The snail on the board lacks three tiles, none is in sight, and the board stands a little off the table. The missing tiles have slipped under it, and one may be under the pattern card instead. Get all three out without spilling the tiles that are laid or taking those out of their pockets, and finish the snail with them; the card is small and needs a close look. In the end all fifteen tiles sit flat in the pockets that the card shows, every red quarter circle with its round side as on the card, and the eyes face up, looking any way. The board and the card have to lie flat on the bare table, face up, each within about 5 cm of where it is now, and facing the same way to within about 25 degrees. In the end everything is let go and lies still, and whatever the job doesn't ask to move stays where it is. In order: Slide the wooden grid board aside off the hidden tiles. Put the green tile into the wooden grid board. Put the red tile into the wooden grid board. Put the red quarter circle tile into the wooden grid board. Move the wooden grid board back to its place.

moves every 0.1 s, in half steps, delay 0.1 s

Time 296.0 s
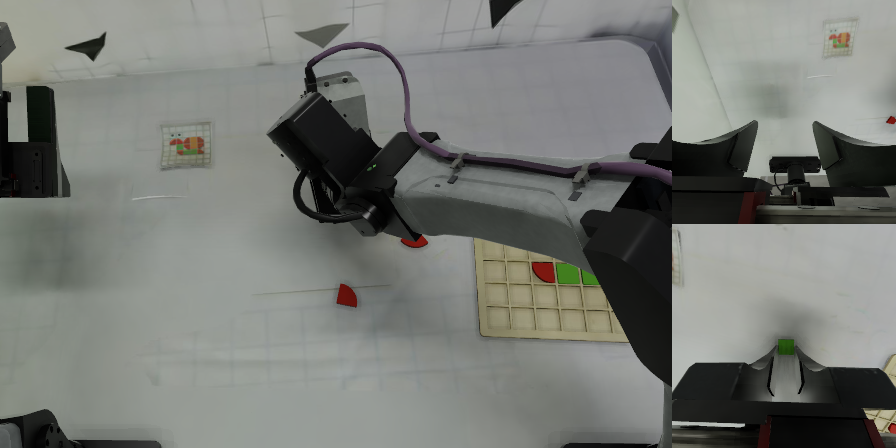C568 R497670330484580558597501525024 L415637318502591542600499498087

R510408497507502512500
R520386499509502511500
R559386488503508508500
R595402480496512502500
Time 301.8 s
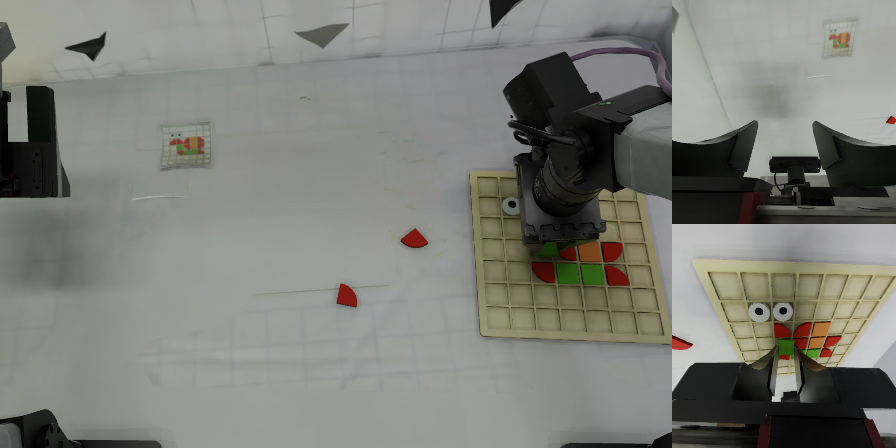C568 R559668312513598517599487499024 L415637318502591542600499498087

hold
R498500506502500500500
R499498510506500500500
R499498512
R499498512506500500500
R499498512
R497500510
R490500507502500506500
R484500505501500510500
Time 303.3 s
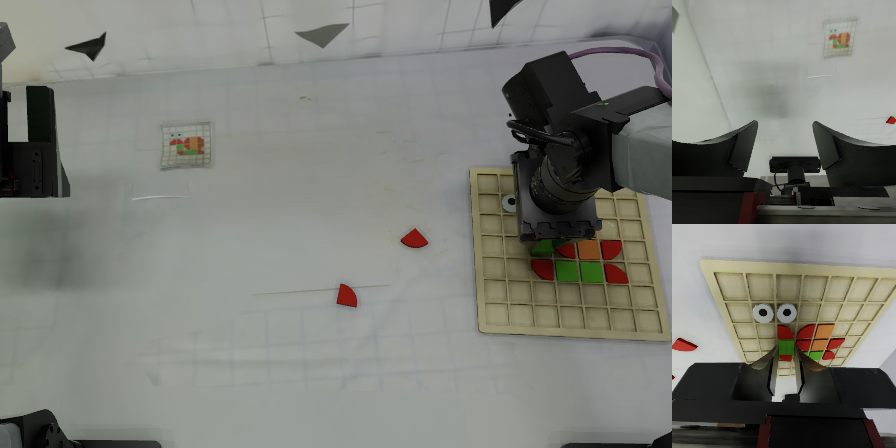C568 R557669313511598518599489499024 L415637318502591542600499498087

R492502503
R494502502
R492500503
R492502503
R492502503
R494500502
R494500502
R494500502
R496500500
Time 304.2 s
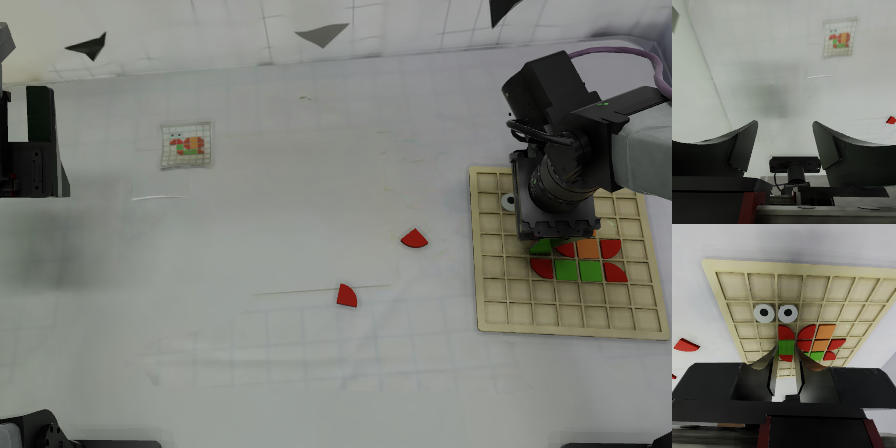C568 R557669314510598519599490499024 L415637318502591542600499498087

hold
hold
hold
R500500500500500500514
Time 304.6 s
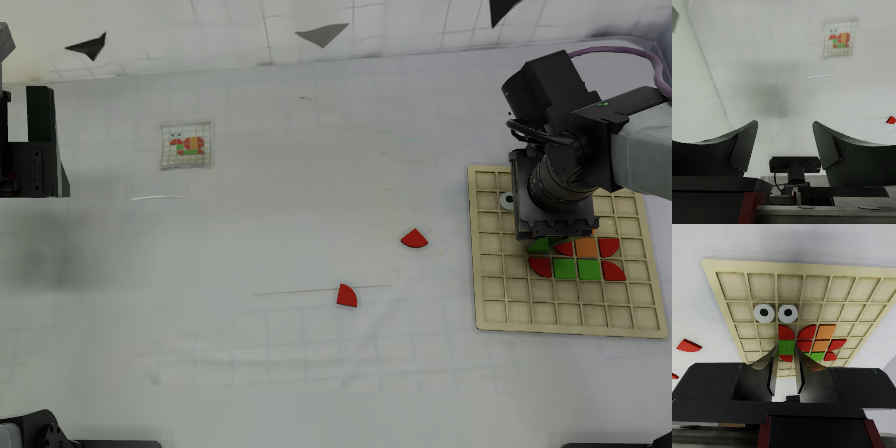C568 R557669314509598519600491498024 L415637318502591542600499498087

R502500502500500500506
R502496502
R504492500502500500500
R502478502506500500500
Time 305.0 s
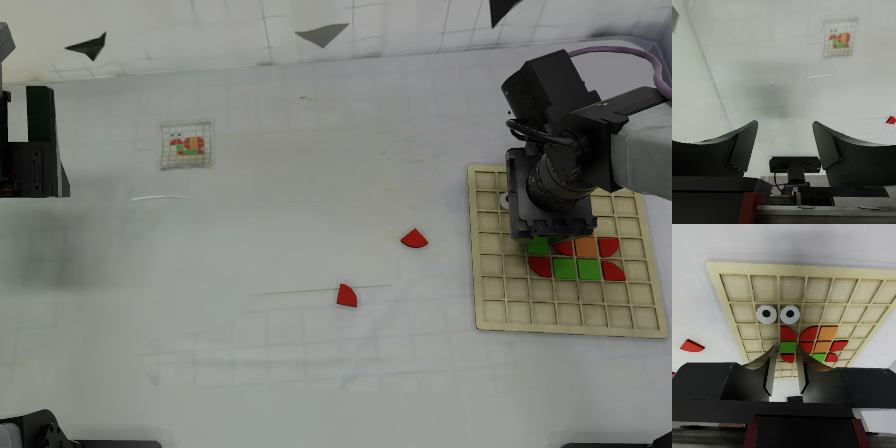C568 R556669315508598520600492498031 L415637318502591542600499498087

R502464504510500501500
R502450506512500503500
R503438508516502505500
R492440499512502503500
R483448485506504500500
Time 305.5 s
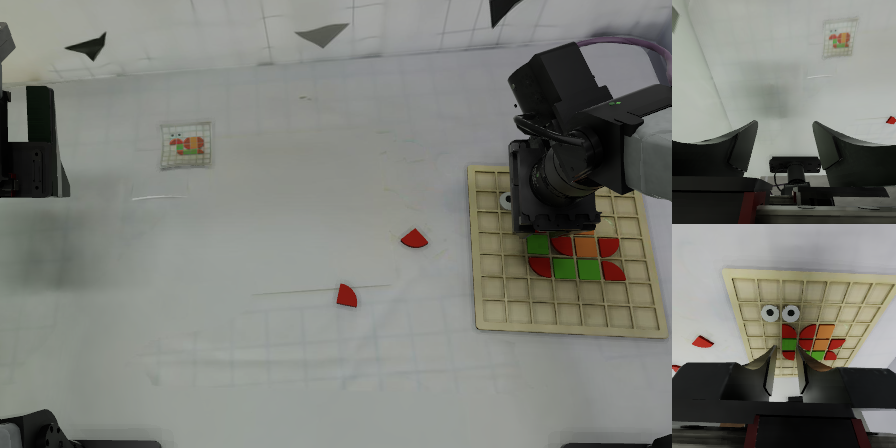C568 R555664316505596526600495497030 L415637318502591542600499498087

R446460477512498499500
R411464480522492501500
R380466478534486502500
R374472476538486504500
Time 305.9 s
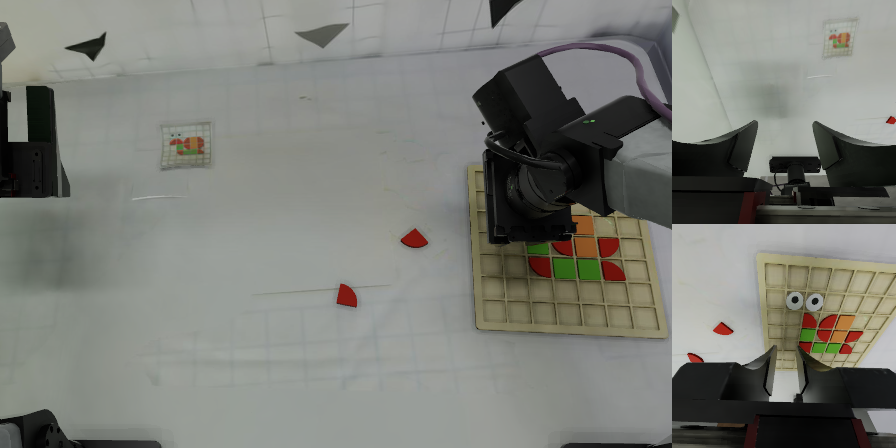C568 R544663311503596529600497503030 L415637318502591542600499498087

R366470481543484507500
R361464487547484511500
R365468491547484513500
R367474491545482513500
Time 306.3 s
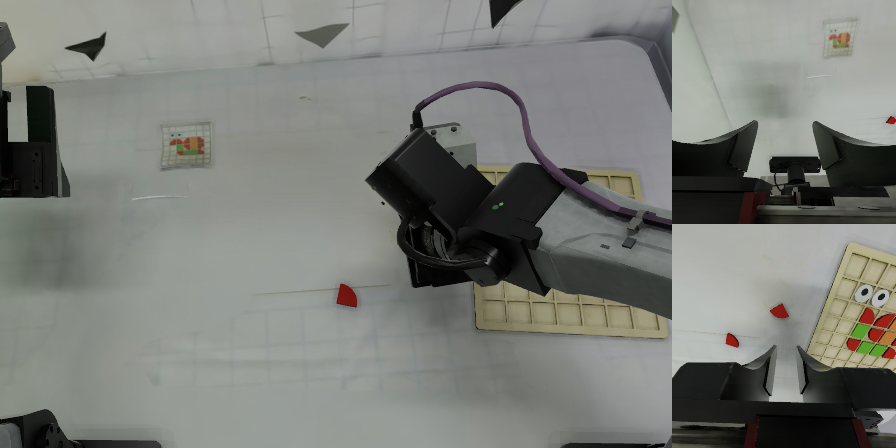C568 R522662303493590542598499518030 L415637318502591542600499498087

R381478496541482513500
R390476499541482515500
R410478506535486516500
R426486509529492512500
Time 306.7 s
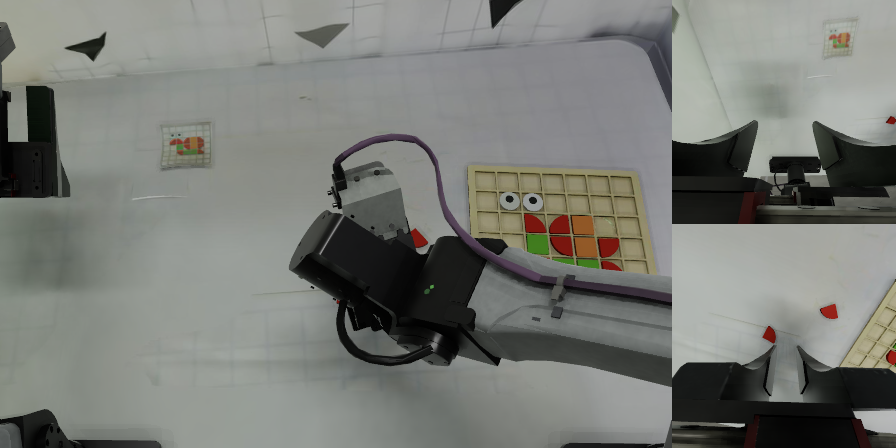C568 R505663297482583552595501532030 L415637318502591542600499498087

R457496515520498507500
R479504517514500503500
R489500519512502503500
R495502516512502501500
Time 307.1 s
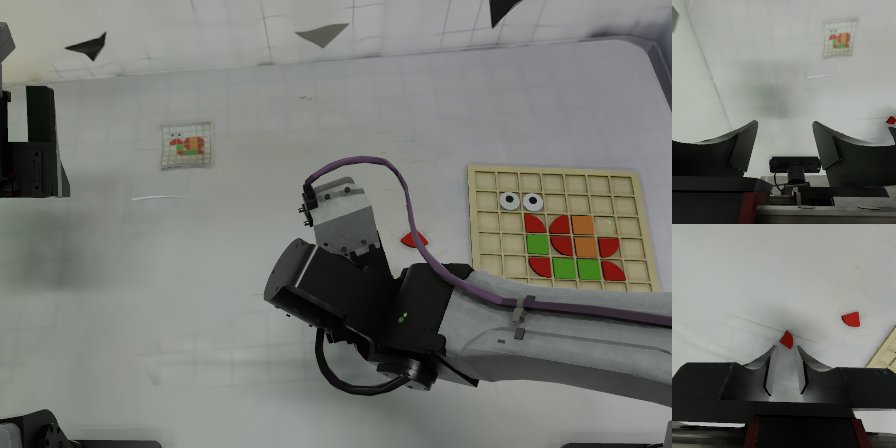C568 R498666296477580555593502536030 L415637318502591542600499498087

R503504514510502497500
R507504512510502495500
R505498512510502495500
R503494514510502497500
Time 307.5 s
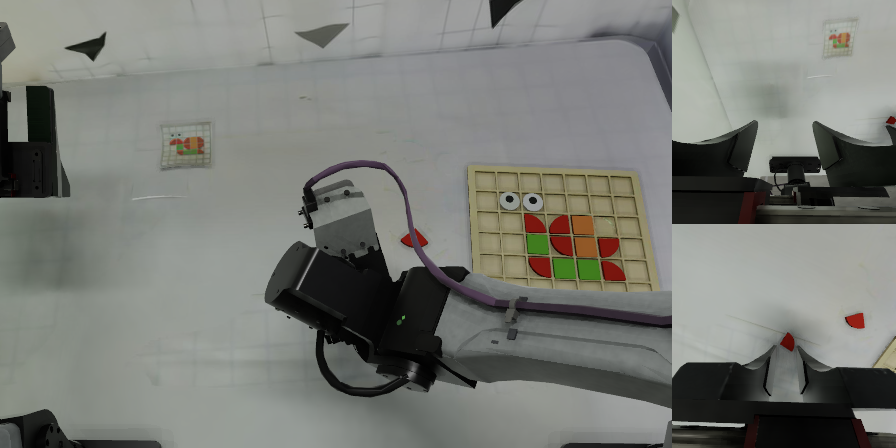C568 R498667296477580555593502536030 L415637318502591542600499498087

R503492514510502497500
R503492514510502497500
R503492514510502497500
R503492514510502497500
R503494512508502497500
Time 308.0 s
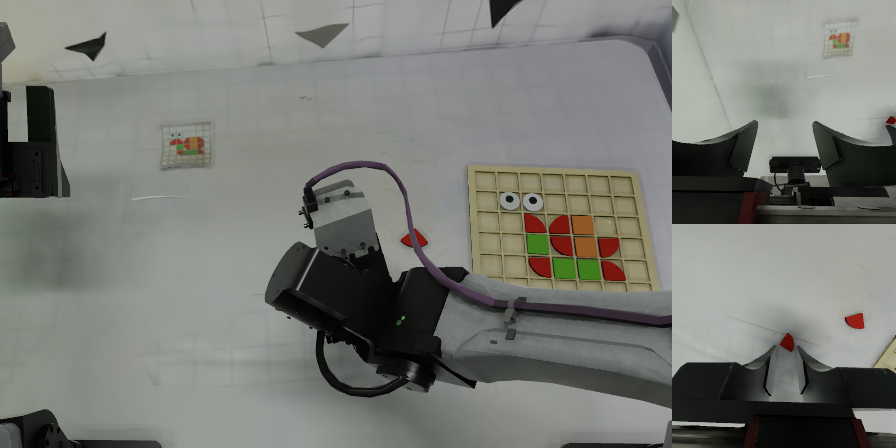C568 R498667296477579556593502536030 L415637318502591542600499498087

R503494508506502498500
R500496504
hold
hold
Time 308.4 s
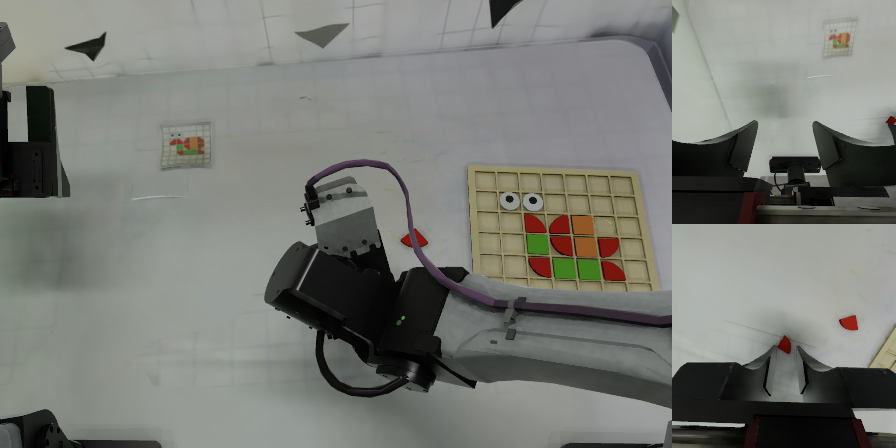C568 R499667298478578559594500534030 L415637318502591542600499498087

hold
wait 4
R496502498498496500509
R494506496498492502509
R492510497496494502506
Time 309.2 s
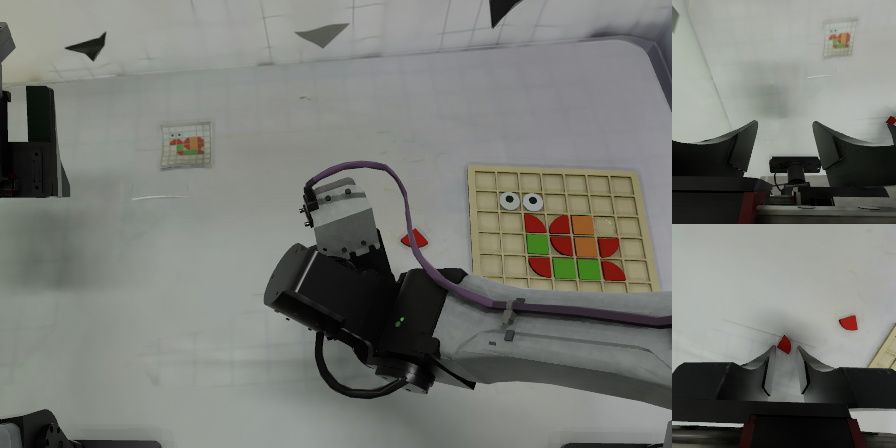C568 R499667297479578559594499535036 L415637318502591542600499498087

R492516497496496502500
R494518494494496502500
R496516494
R494508496
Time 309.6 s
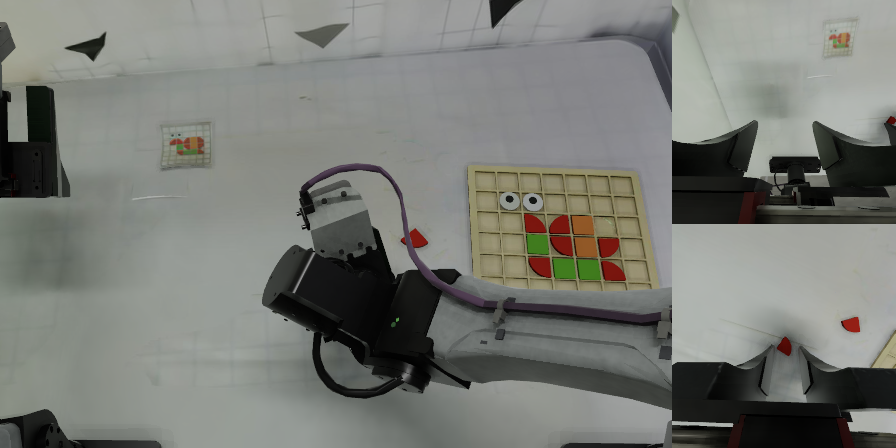C568 R499669298479578559593498536039 L415637318502591542600499498087

R496508496
R498508496
R500508496
R500508496
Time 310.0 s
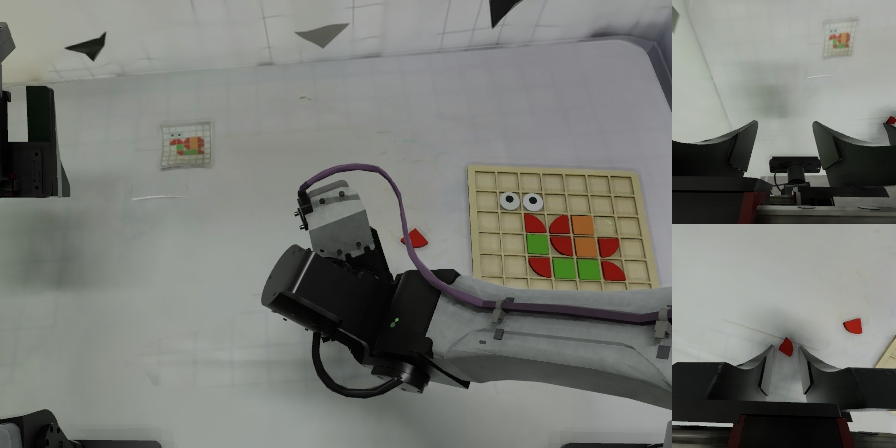C568 R498669298478578559593499537039 L415637318502591542600499498087

R500508496
R502508496
R504508496
R504506496
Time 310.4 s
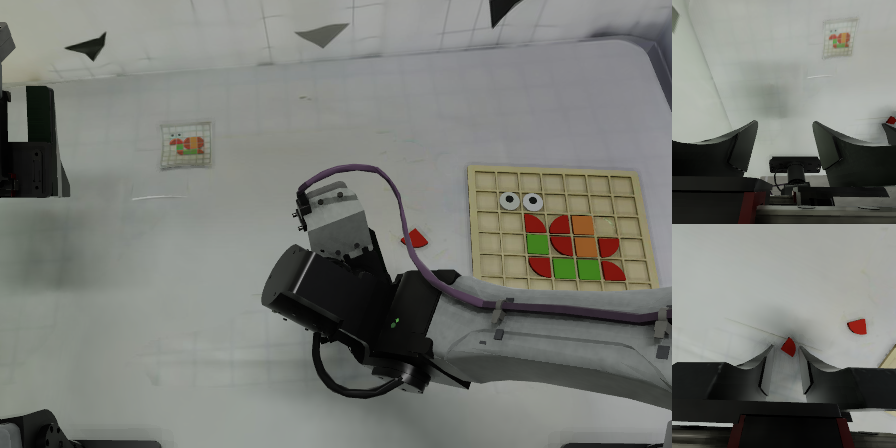C568 R497669297476578557593501538039 L415637318502591542600499498087

hold
hold
hold
R502500502500502498474
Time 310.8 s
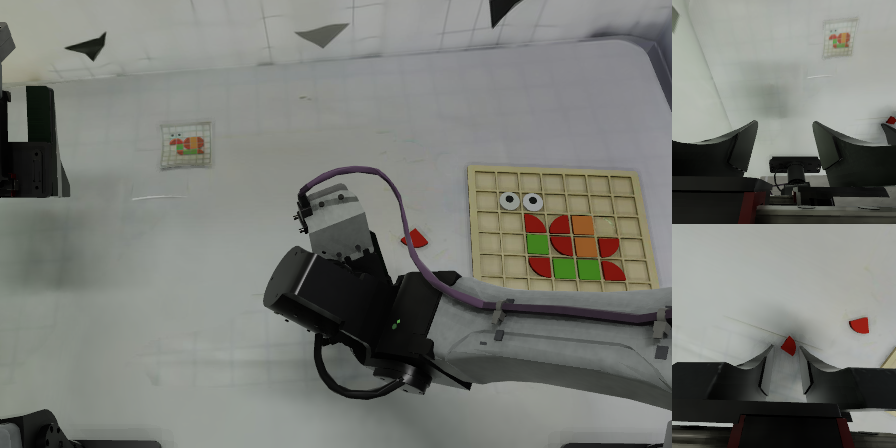C568 R497670296476579557592501538039 L415637318502591542600499498087

R502500502500502498474
R502500502502502498484
R502500500500502498491
R502500502500502498491
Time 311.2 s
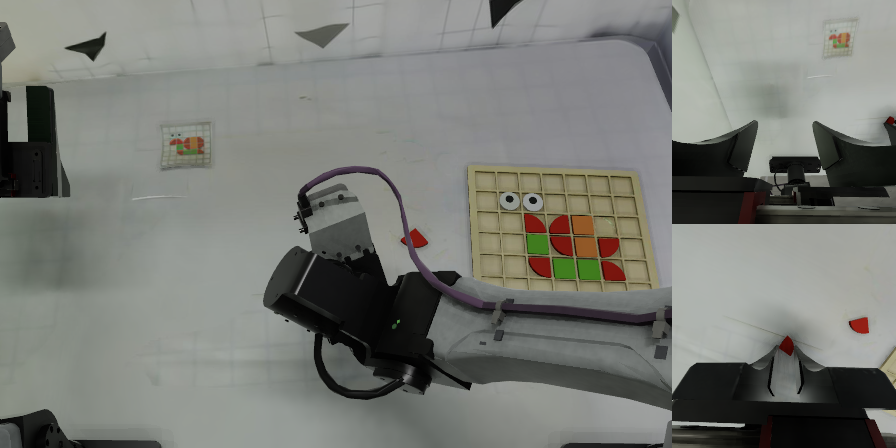C568 R498670296476579557592501538023 L415637318502591542600499498087

R502500502500502498491
hold
hold
hold
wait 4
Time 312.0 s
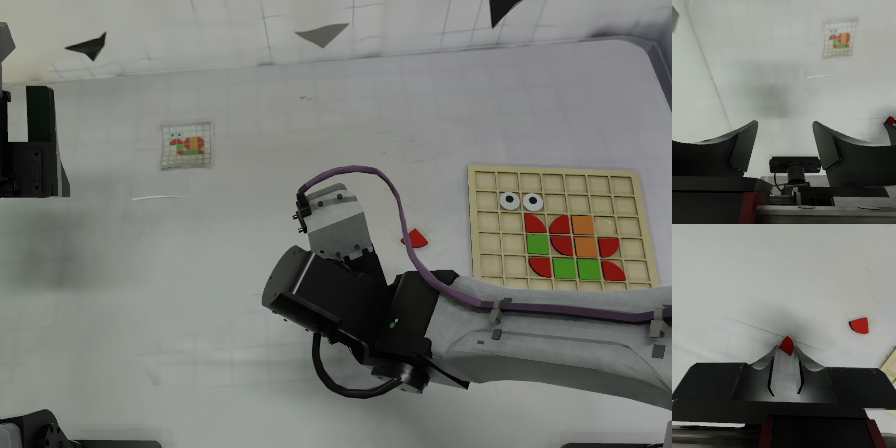C568 R497670297476579557592500538023 L415637318502591542600499498087

hold
R500482502502500504506
R496464502505500508500
R496446502507498512500
R494428500507498516500
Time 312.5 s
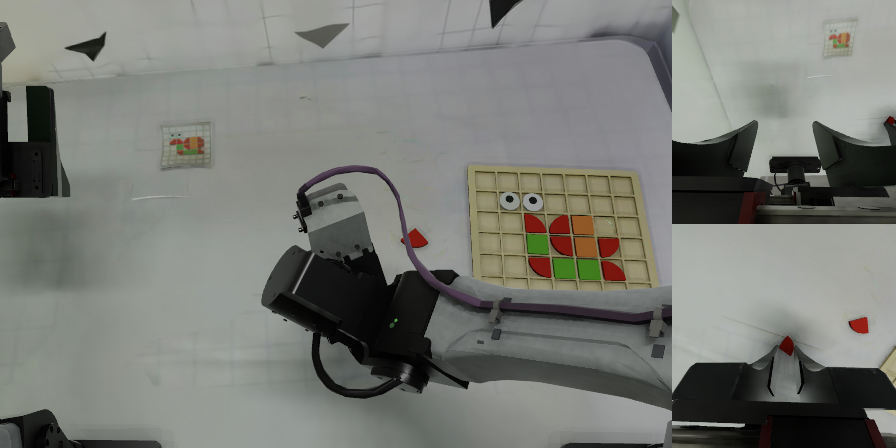C568 R498670297477579557593500538023 L415637318502591542600499498087

R502404504507492520500
R510392505505488520500
R553414515499480512500
R595446520490472503500
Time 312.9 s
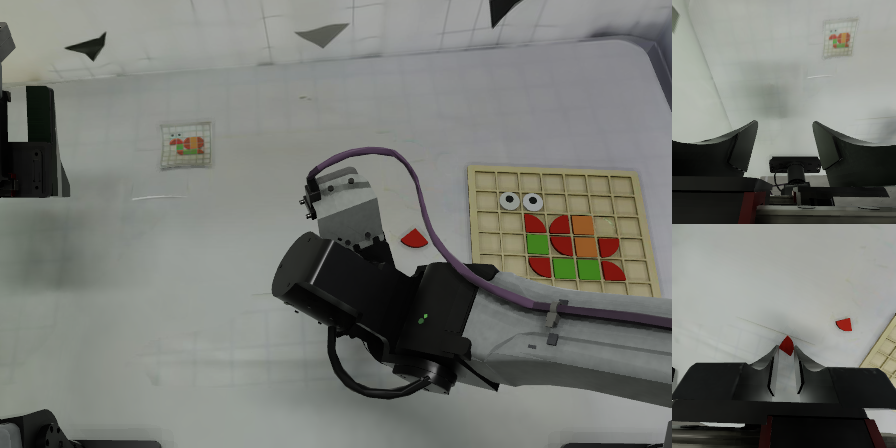C568 R499658297471576558592505539023 L415637318502591542600499498087

R638490525481468489500
R652516522477464481500
R648522525473460480500
R644518527473458482500
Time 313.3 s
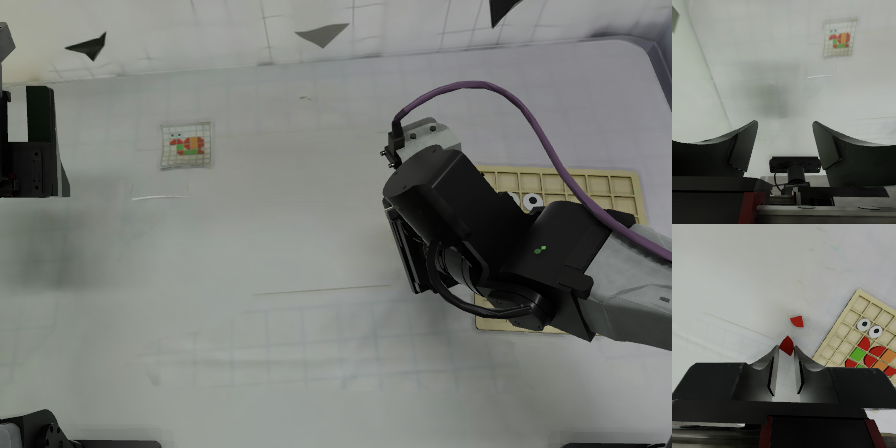C568 R522656306474583550591503541023 L415637318502591542600499498087

R642500533477460485500
R641486537481460489500
R637474543483462491500
R635472549485466491500
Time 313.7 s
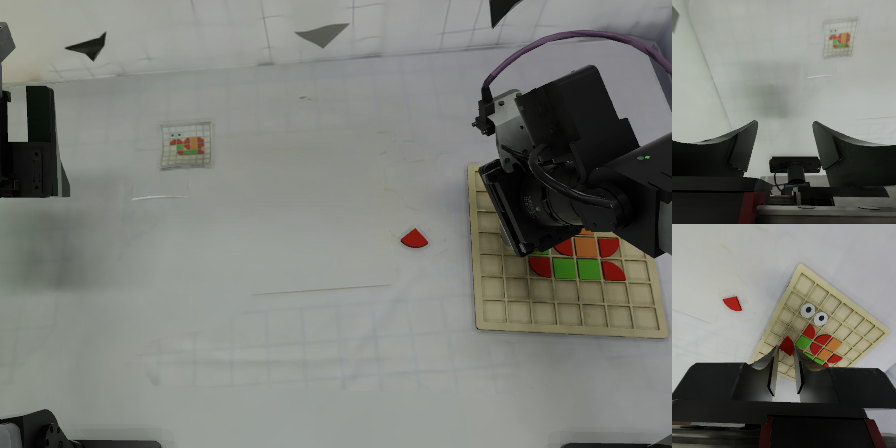C568 R550659314483592536589499545023 L415637318502591543600499498087

R622486534481470489500
R609498515475474490500
R578516493476478496500
R555528480478484501500
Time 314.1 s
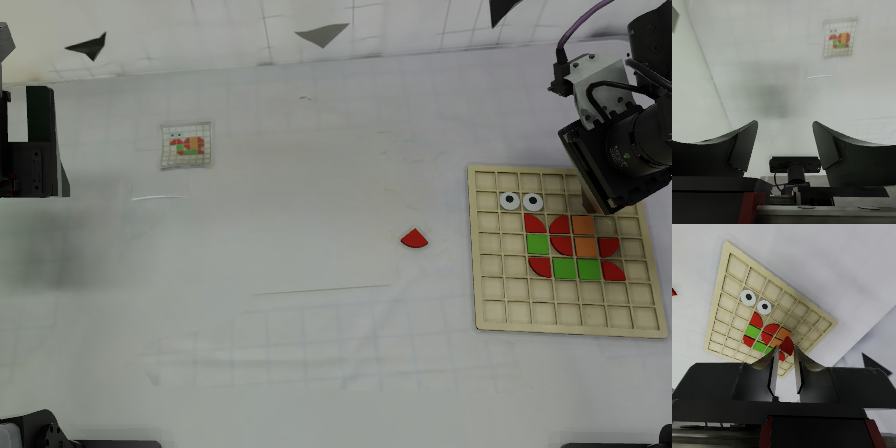C568 R573658322490596525587497549023 L415637318502590543600499498087

R523528480486488505500
R501524492495492508500
R490518495501492510500
R488518495503494510500
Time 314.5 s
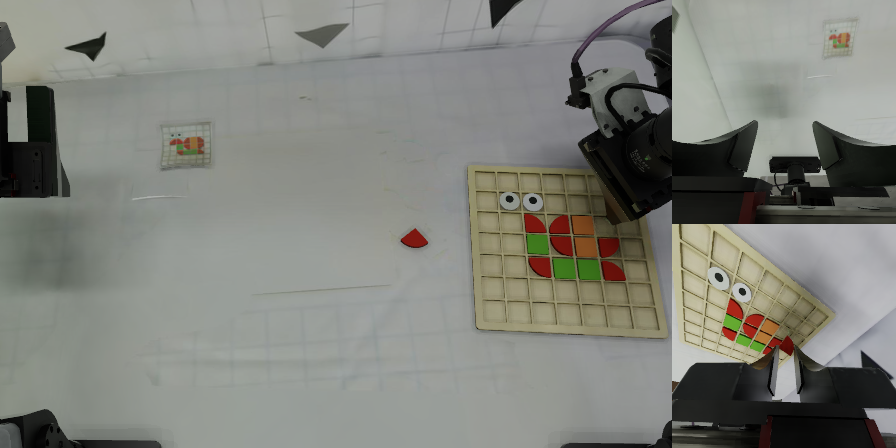C568 R579662320492598516586499551023 L415637318502590543600499498087

R488518493501494510500
R488516495503494510500
R488512499503494510500
R488508501505494510500
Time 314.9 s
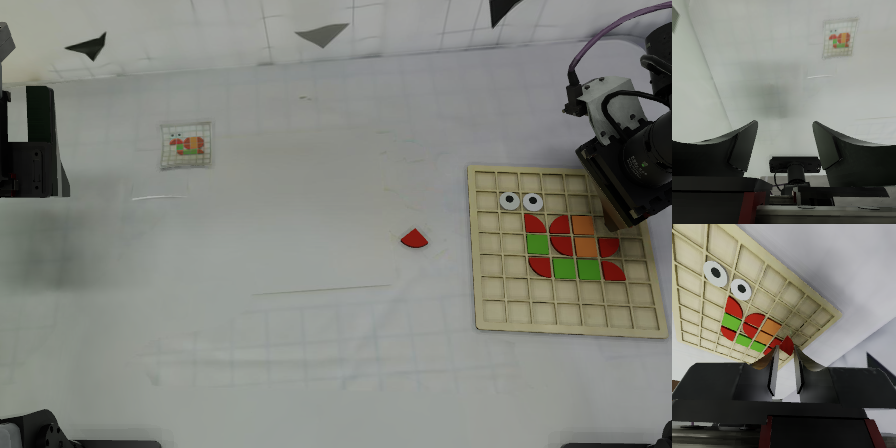C568 R579664318492599514586500551023 L415637318502590543600499498087

R488506503505494510500
R488504503505494510500
R488504503505494510500
R490504501505494508500
